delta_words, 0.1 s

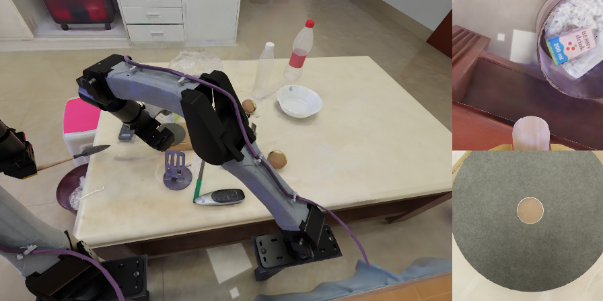R -171 485 428, 22 91 34, 78 5 -63, 93. L -474 517 307, -2 100 -2, -55 1 83, 12. Camera 565, 6 79 61, 100 -7 0

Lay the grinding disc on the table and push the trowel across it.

R right 1 down 17 away 8 tipnear 1 cw 1 L right 0 close 12
